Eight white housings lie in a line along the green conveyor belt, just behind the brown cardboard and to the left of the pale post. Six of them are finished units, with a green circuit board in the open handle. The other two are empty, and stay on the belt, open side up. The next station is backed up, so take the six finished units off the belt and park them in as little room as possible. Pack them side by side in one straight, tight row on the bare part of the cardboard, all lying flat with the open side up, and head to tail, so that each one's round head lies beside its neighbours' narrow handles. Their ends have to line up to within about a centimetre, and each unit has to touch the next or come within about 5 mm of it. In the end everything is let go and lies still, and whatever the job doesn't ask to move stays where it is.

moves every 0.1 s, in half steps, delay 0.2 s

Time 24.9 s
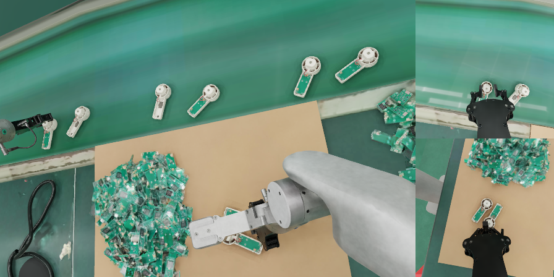C564 R460670254454587485469500595000e548569227 L306672330486588546595499530035e331578231

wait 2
R499500506500500500533
R499500511500500500533
R497498513500500500526
R495498514500500500508
R497498511
R496498509
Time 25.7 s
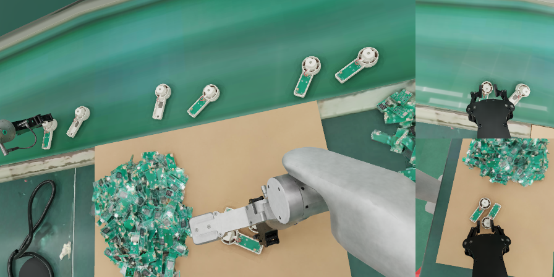C564 R460671256454588485469500595032e547570228 L306672329486588546595499530035e331578231

R496500507
R497506505
R499510502
R498510500
R498508499
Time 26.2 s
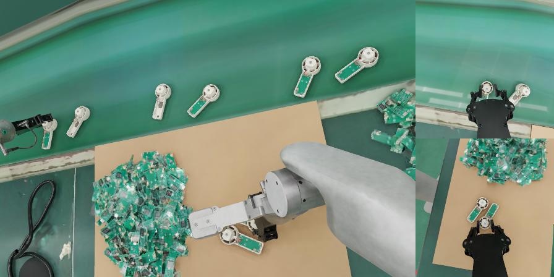C564 R459672258454587485469500595032e546570229 L306672329486588546595499530035e331578231

R500508498
R500506500
hold
R498502500
R500502498
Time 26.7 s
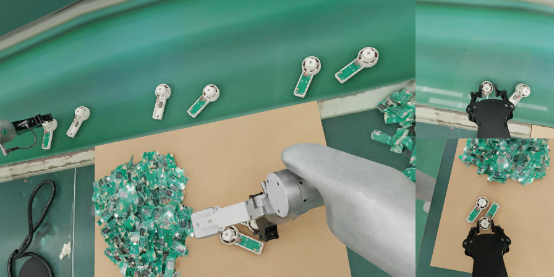C564 R459673258454587485469500595032e545571229 L306672329486588546595499530035e331578231

R500502498
R500502500
R500502500
R500502500
R500504500
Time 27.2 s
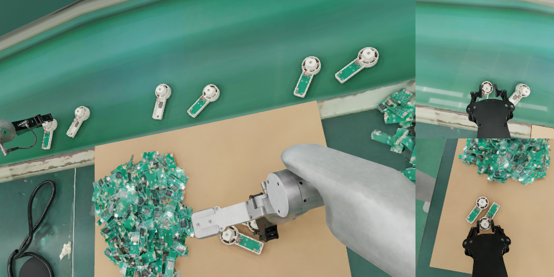C564 R459674258454587485469500595032e545571229 L306672329486588546595499530035e331578231

R500504500
R500500500
hold
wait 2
R500500500500500500468
R500500500500500500468
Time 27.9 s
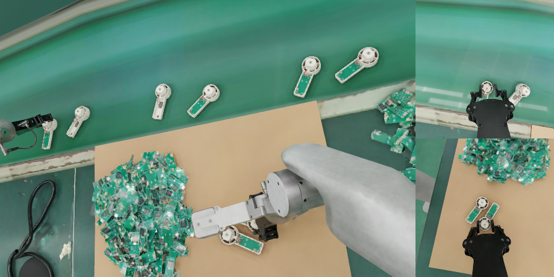C564 R459674258454587485469500595032e545572229 L306672329486588546595499530035e331578231

R500500500500500500479
R500500500500500500479
R500500500500500500479
R500494500
R500488500
R500490502
R501494504
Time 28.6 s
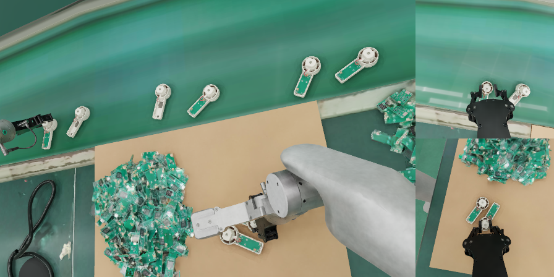C564 R459674257454587485469500595021e545571229 L306672329486588546595499530035e331578231

R501496504
R501496504
R501496504
R501496504
hold
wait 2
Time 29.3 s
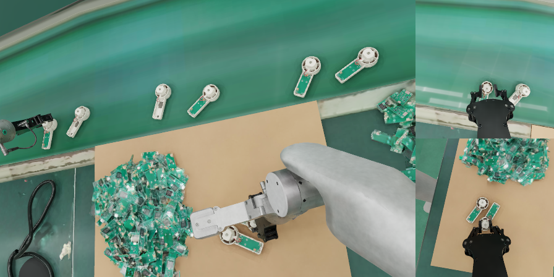C564 R459673258454587485469500595021e546571229 L306672329486588546595499530035e331578231

hold
R500500492500504500490 L498500500
R500500484500510500490 L496500499
R500504482500510500490 L496502501
R502506481500508500490 L496506501
R501506485500506500490 L498506500
R501506489 L498504500
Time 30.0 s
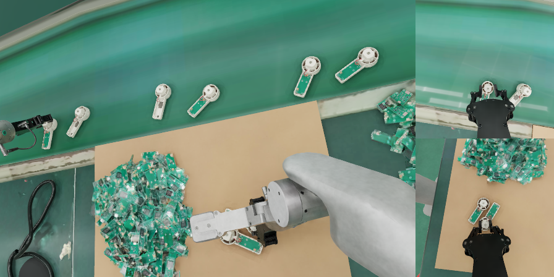C564 R459673255453588489475499597021e547571227 L305673329486588546595500530035e332578231

R501506494 L500504500
R499506496
R499504496500502500514 L500502500500500500465
R499504496500502500513 L498500500500498500465
R499502496498500500511 L500500500500500500476
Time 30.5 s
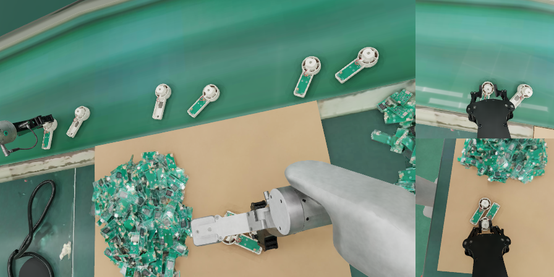C564 R459673255453588490477499597022e548571226 L305674329486588546595499530024e332579231

L502500500502500500480
L500500500500500500480
L500500500500500500480
hold
R500484500 L500484500
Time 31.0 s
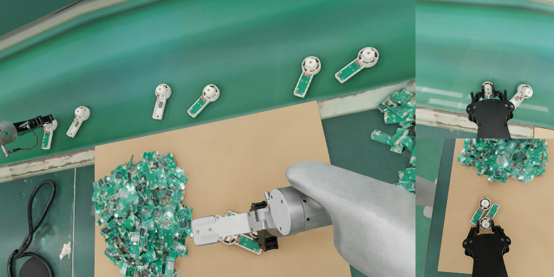C564 R459674254453587489477500597033e548571226 L305674329486588546595499530020e332579231

R500466500 L500466500
R503448503 L498448500
R503440505 L499438504
R504462507 L499460504
R502486508 L499484504
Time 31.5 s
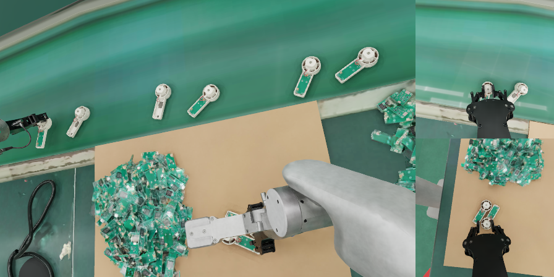C564 R459667253453587488477501597033e550569225 L305667329486588546595500530020e329576229

R503498503
R503498503
R503498503
R503498503
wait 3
R510496514500510500500 L516490490500506500490
R517490527500518500500 L532482480500512500490
R528488540502526500500 L546486470500516500490
R532488546502530500500 L555492464500520500490
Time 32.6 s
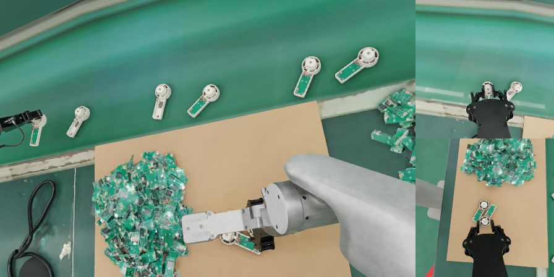C564 R460663256452587491481500598033e552567223 L308662328487587547596499527020e326573226

R534492547500532500500 L560492460500522500490
R534498545500532500500 L558490461499520502490
R536502547500534500500 L558486461499520502490
R536504545500532500500 L559482463500522500490
R536504545500532500500 L556482461500522500490
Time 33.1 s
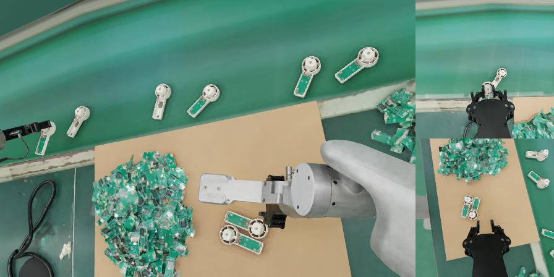C564 R469660269452587506511499599033e555566218 L323658319496588548600500509020e320567216

R536504545500532500500 L556482461500522500490
R536504545500532498500 L559482463500522500490
R536504545500532498500 L557482463500520500490
R534504545500532500500e501520487 L559482463500520500490
R536504545500532500500e501522487 L557482463500522502490
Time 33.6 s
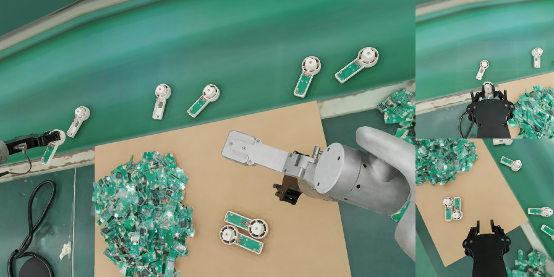C564 R478660281456587520539499592033e557568215 L338653310506588548599499490020e317561209

R535506543498532500500 L559482463500522500490
R535506543498532500500 L558482461500520500490
R534506545500532500500 L558488459500520500490
R531506544500530500500 L560494460500522500490
R531506544500530500500 L562498460500522500490
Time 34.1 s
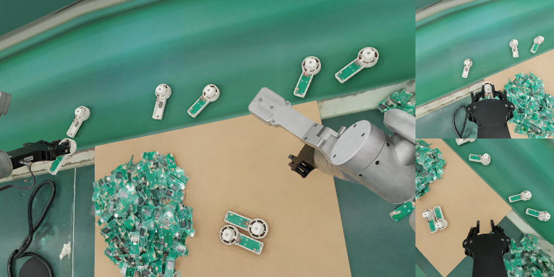C564 R487660293463587532564499577033e557571214 L353648301514587546596499472020e315556205

R531504544500530500500 L562500460500522500490
R529504544498530500500 L562502460500522500490
R529504544498532500500 L561502462500520500490
R529504544500532500500e483530506 L562502460500520500490
R529506544500530500500e481532507 L562502460500522500490
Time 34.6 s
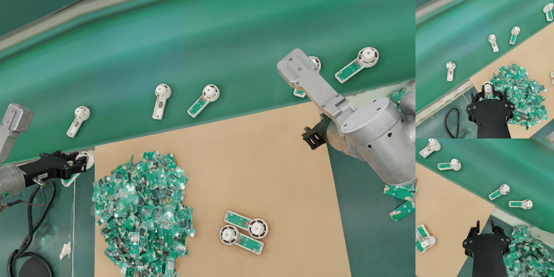C564 R496660306473587541583500556033e554575215 L368648291523587543589499454020e315555203

R528508540498530500500 L562502460500522500490
R529508542498532500500 L562502460498520500490
R529506544500532500500 L564502460498522500490
R527506545500530500500 L564502460500522500490
R527504545498530500500 L566502459500522498490
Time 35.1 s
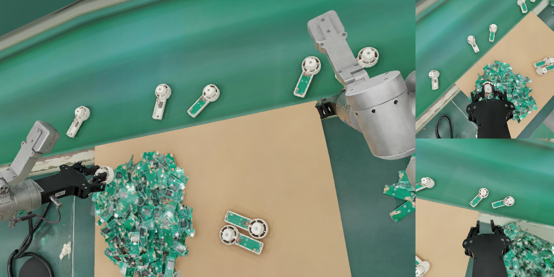C564 R505660317486587547596499529033e550581218 L383648282530588538579500438020e315556204

R527504545498530500500 L566502459500522498490
R527506545500530500500 L566502459500522500490
R528508547500532500500 L564502458500522500490
R526514545500532500500 L566502459500522498490e507536511
R524518546500530500500 L564502460500522498490e509540512
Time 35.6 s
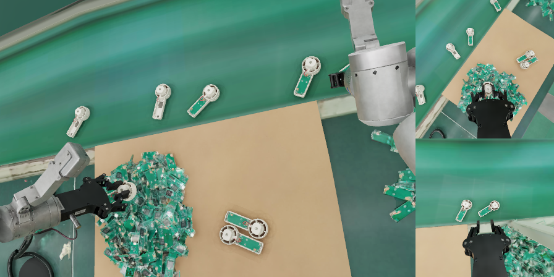C564 R514661329500588548600499502033e542584224 L399648272536587532566500425020e316560207

R523522544500530502500 L567502455498520499490
R524524546500532502500 L566500457498520500490
R517520537500526500500 L567498461500522498490
R510514531500520500500 L567498461501522498490
R504506517500512500500 L567500461501522498490
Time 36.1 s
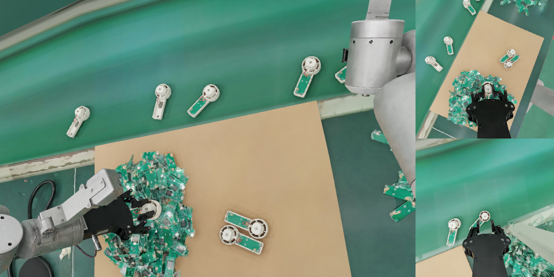C564 R522667339513588546597499475033e531587232 L414648262541588524551499414020e319569212

R498502507 L567500461500522500490
L565498461500522500490
L567496461501522498490
L566502459500522498490
L566506459500522498490
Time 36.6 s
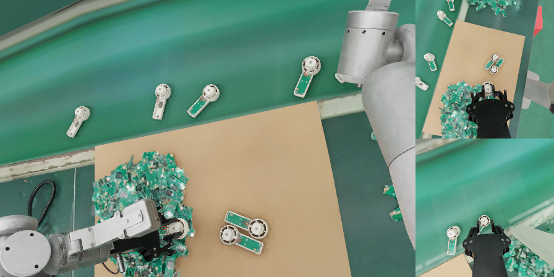C564 R523668341515588546595499470033e526586235 L429648253545588516534500406020e326579220

L563516464500522498490
L559524465500522500490e542524545
L554536468500520500490e543516547
L547538474502520500490
L527528483500514500490
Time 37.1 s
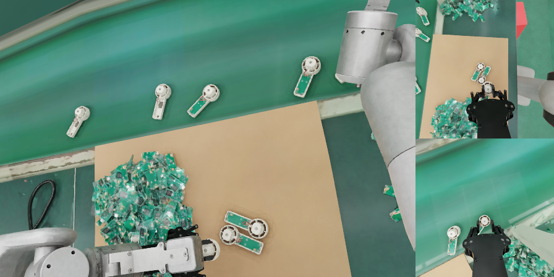C564 R522668341515588546595499470033e526587235 L444653243548588507516499401020e335586228

L523522486500510498490
L524524488502510500490
L525524484500510500490
L522520488500508498490e520498524
L515512494500506498490e513492521
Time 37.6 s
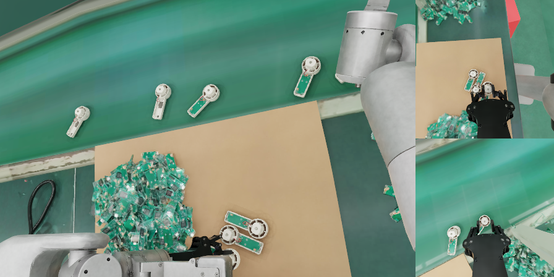C564 R522667341515588546595499470033e526587235 L450660239548588502505500400020e341589234

L510510498502506500490
L511510495
L511510493500504500490
L513510493500506500490
L513510493
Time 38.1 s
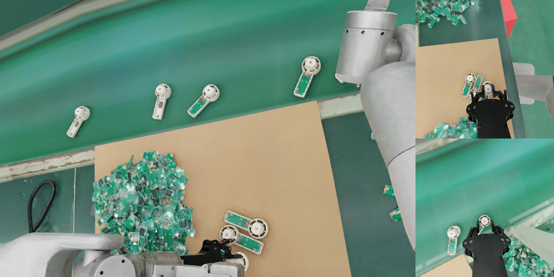C564 R522667341515588546595499470033e526587235 L453663238548588500501500400020e344589237

L511508495500504500490
L507504496e508492515
L504502499e505490511
hold
hold
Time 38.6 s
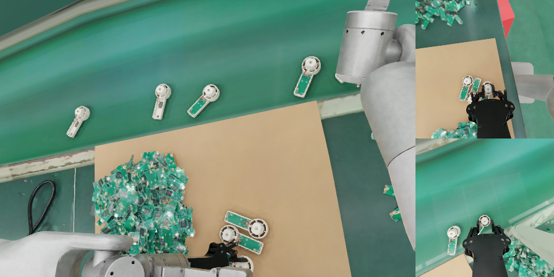C564 R522667341515588546595499470033e526586235 L454665237548588498498499400020e346589239

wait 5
R501508506 L500512502
R502516510 L499526504501498498490
R498518509500498500500 L497532505
R498518507 L497532503
R499516504 L499526504
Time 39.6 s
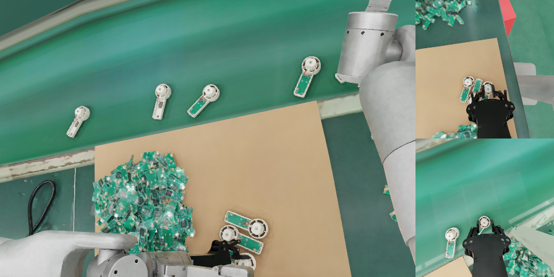C564 R523670342515588546595499470033e523586237 L455669238549587500499500400020e347589239

R499512502 L500520502
R498506500 L500514500
R498504500 L500508500
R500502500500498500467 L501504498498500500514
R500502500500498500467 L500502498498500500514
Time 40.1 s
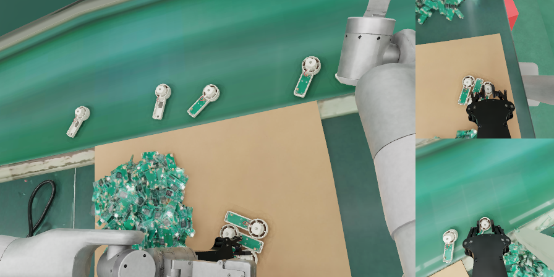C564 R523673343515588546595499470033e521587238 L455673239549587500499500400020e347590239

R500500500500500500478 L500500498500500500513
R500500500500500500479
R502500500500500500479
hold
hold
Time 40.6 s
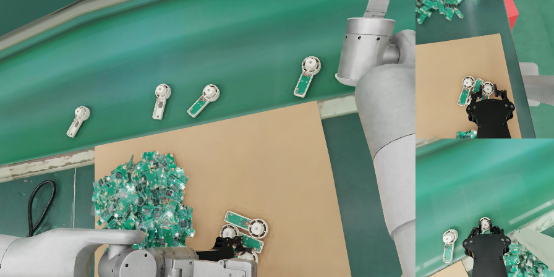C564 R523673343515588546596499471022e522586237 L455673239549587500499500400034e347590240

R500484500 L500484498
R500466500 L500466498
R502450501 L500450502
R503440503 L501442506
R501460504 L501462506
R501484504 L501486504
hold
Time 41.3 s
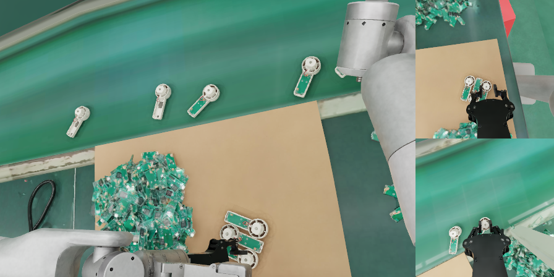C564 R522663343515588546596499471022e527585236 L455663239549587499499500400034e346588240

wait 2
R496494483500490500490 L495494522499496502500
R489488464500478500490 L492490541499492502500
R488492443500468500490 L487488565502486501500
R482496436500462500490 L483490572502484501500
R481500433500462498490 L482494577500484502500
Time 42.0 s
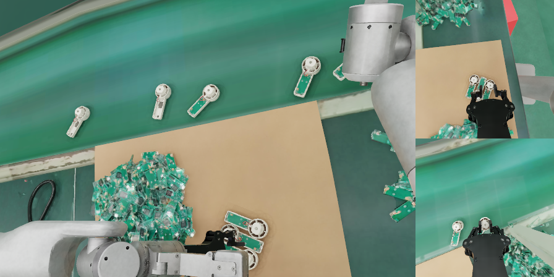C564 R519661337507587548599500485022e534585231 L453662245548588501504499400034e345586240

R477502433500462498490 L482498577500484502500
R474504434498460499490 L484500578500482502500
R472504435498462499490 L484498576500482500500
R468502438500462500490 L486498576500484500500
R465502441500462500490 L484498576500484502500
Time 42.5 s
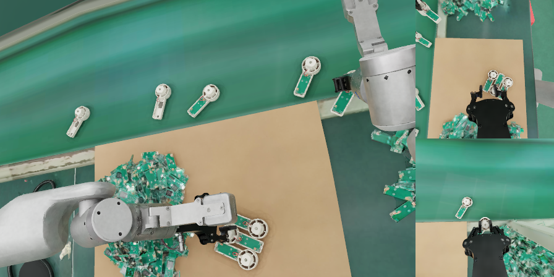C564 R512661322491588547598499520022e548582220 L449661263546588508519499402034e344584241

R464502445500462498490 L486498576500484502500
R460498448500460500490 L488498575500484500500
R457496449500460500490 L486498576500484500500
R459496450502462500490e513490485 L486498576500484502500
R453496452502462500490e510494489 L488498575500484502500
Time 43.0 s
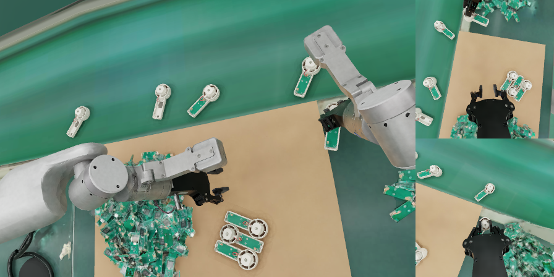C564 R501661307475588541585500553022e554577214 L444661282543589514532499405034e346583243

R453502450498462500490 L487498573500484500500
R449502451498460500490 L485498574500484500500
R450496457502462500490 L485498574500484502500e519488520
R448496457502462500490 L488496575500484502500e524488523
R448498457500460500490 L486496578500486502500
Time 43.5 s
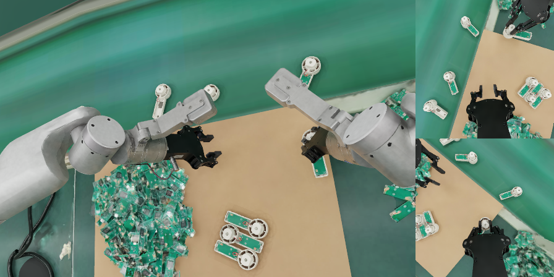C564 R488661295462588530561499579022e556574214 L440661300540590520546499411034e350582247

R445496460500460500490 L487498573500486500500
R441496461500460502490 L488498575502484500500
R439496459500460502490 L487506573500484500500
R441498461500460500490 L489512571500484500500
R439496461500460500490 L489520571500484500500
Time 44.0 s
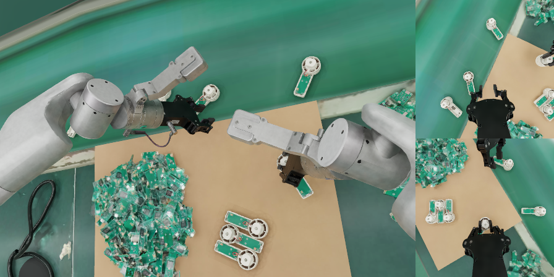C564 R475661284454588515530500595022e554572218 L436662318536590524557500418034e357580251

R440496463502460500490e476506529 L488526569500484500500
R440498463502460500490e472510529 L490524558500486502500
R438500464499462502490 L492518543500490502500
R459502477499476502490 L498510525
R470504487500482500490 L500502510
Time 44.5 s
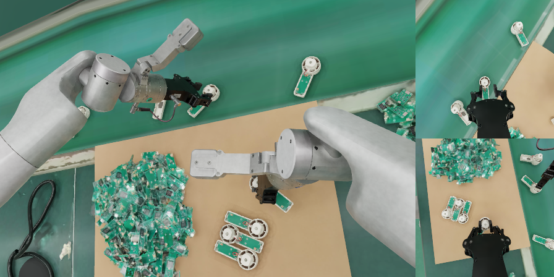C564 R461661274452587498495500600022e549573224 L433667333532591528567500426034e366581255

R473510482502480500490
R469510481500478500490
R476508485500482500490
R482504494500490500490
R486504493500492500490
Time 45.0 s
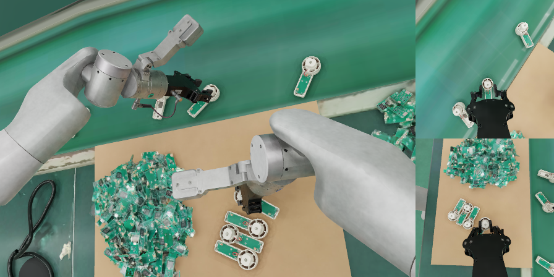C564 R454663270452587490479499598022e544574229 L433668334531591529568500426034e368581256

R488506495500492500490
R488506493500490500490
R488506493500490500490
R486506493500490500490
R488504495500492500490
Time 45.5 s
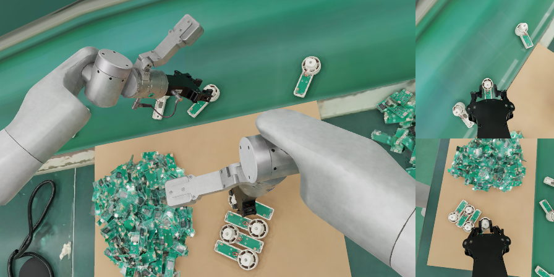C564 R451664268453587487473500596022e541574231 L433668334531591529568500426034e368581256

R493502498
hold
hold
hold
hold
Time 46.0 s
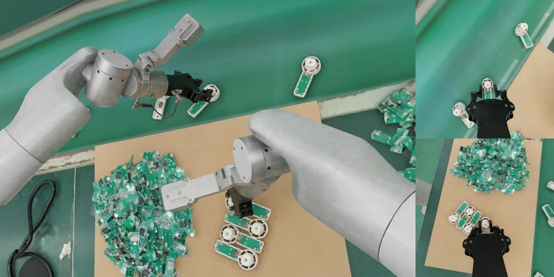C564 R450665268453587485469500595022e539575233 L433668334531590529568500426034e369581256

R502514501 L503510503
R505526503 L508518506
R501534498 L505524503
R499534494 L502526500
R498528492 L500522498
R498522492 L500518498
R496514493 L498512499
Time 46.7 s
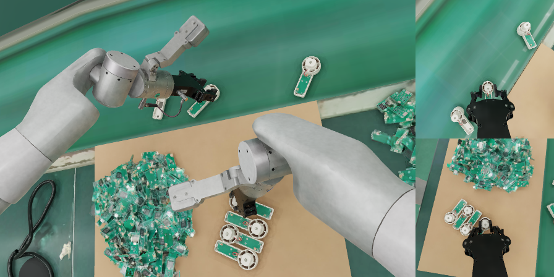C564 R450671268454587485469499595022e538577233 L434672336532590529567500426034e372582256

R497510495 L498510499
R499506496500500500514 L498506499498500500466
R500504498500500500513 L497506497498500500466
R500502498500500500511 L498504499498500500477
L498502499498500500479
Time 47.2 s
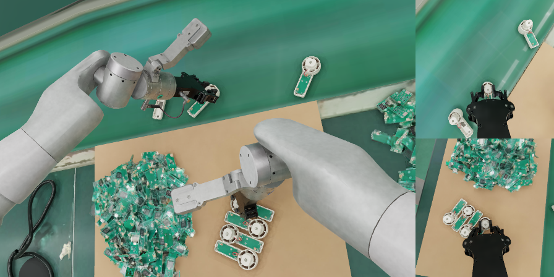C564 R450673267454587485469499595031e537578233 L434673335532590529567500426022e373583256

L498502499500500500479
L498502499500498500479
hold
R500484498 L498486499
R500466500 L498468499
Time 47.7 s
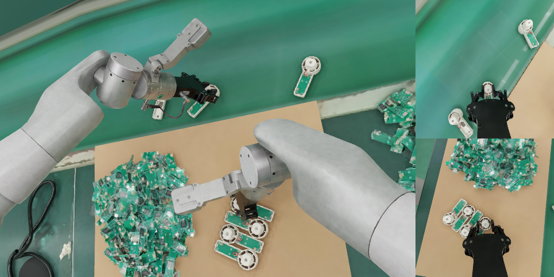C564 R450673267454587485469500595033e538578233 L434673335531590529568500426022e373582256

R501446504 L501446504
R501438506 L503436505
R502460508 L503456505
R504484507 L503482503
R503496503 L502496501
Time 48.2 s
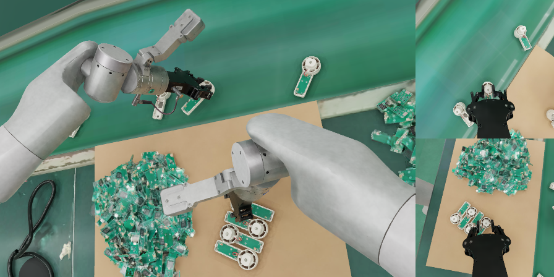C564 R450664266454587485469500595033e540575232 L434665335531591528568500427022e369580256

R502496501
R502496501
R503498503
R500498502
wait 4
R515494513500512500500 L485494487500508500490
R531490525500524500500 L471488472500516500490
R549490539502534500500 L456488462500520502490
R556494542500540500500 L455490451500524502490
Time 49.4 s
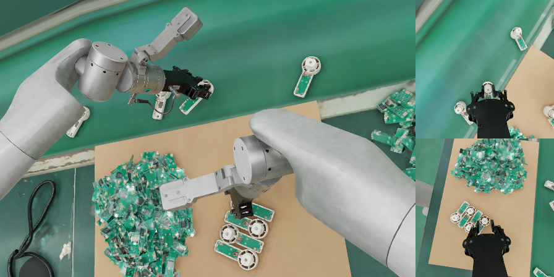C564 R453662270453587489477499597033e542573230 L432662332533591526564499423022e364578255

R559498545500542500500 L461494442500526500490
R559502545500540500500 L468498436502526500490
R557504546500540500500 L483502430500524500490
R555506548498542499500 L494502427500524500490
R554506551498542499500 L510500432500526500490
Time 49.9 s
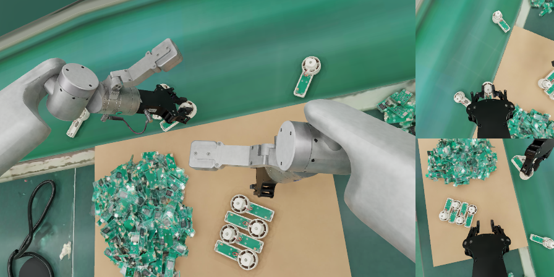C564 R466660282452587507512499599033e549573223 L424661317538591519546499411022e351573251

R552504553500540500500 L518502432500526500490
R550506554500540500500 L532500437500526500490
R548506554500542500500e500526484 L536502438500526500490
R545506557500542500500e495530489 L543500442500526500490e506510501
R542508555498542500500 L548500443500526500490e512512505
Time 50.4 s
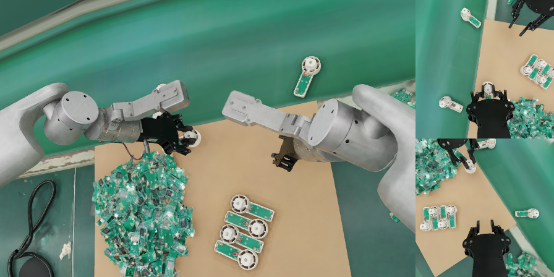C564 R477660295457587522544499590033e551575220 L429661302541591511527499404022e346572248

R535508557498540500500 L554502443500526500490
R531506560500540500500 L555502445500528500490
R527506561500540500500 L558500451500528500490
R524506562498540500500 L557500455500526500490
R518506564498540500500 L559500455500526500490
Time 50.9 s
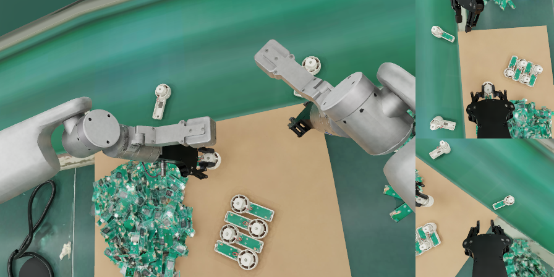C564 R489660312470587538577499564033e547582220 L442661288542591501502500400022e351573251

R514506567500540500500 L559500455500526500490
R506514565500538502500 L562502458500526500490
R500520560499536502500 L557502463500526500490
R496518536498522500500 L536502477500516500490e529510507
R493518529498518500500 L527508483500512500490e524514504
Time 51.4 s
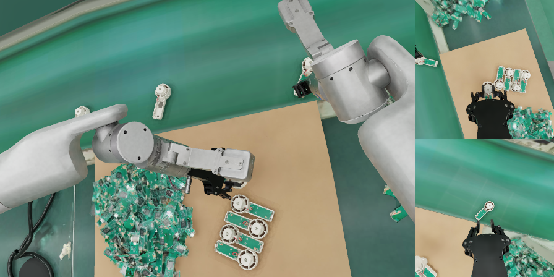C564 R494661330485587546594499533033e536589226 L457661277541591491479499402022e360573256

R499520531498522500500 L528514481500512500490
R493518531500520502500 L532512478500514500490
R494516524500516502500 L523512484500512500490
R498512515500510500500e481494515 L514508490500508500490
R497508513500508500500e485492514 L511508493
